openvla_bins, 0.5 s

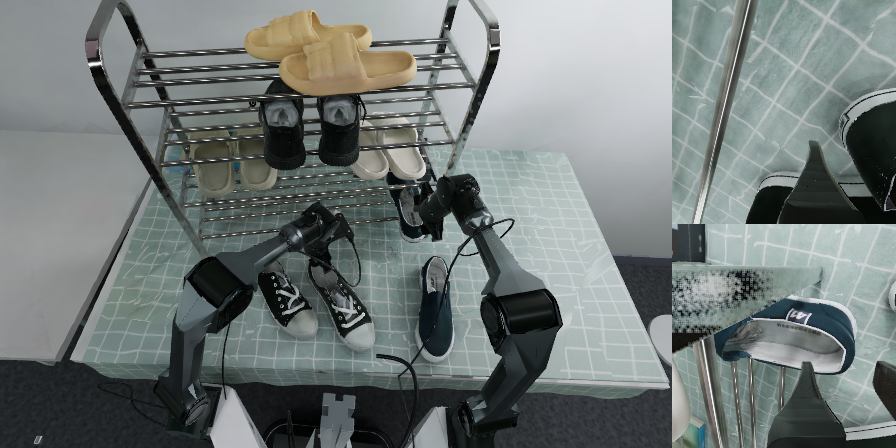R 216 -11 907, -9 27 96, 16 95 -25, 48. L -60 83 954, -14 41 90, 46 83 -31, 42. Camera 907, 3 -57 -82

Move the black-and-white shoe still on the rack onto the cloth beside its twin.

128 128 128 128 128 128 129 83 112 108 133 139 150 145
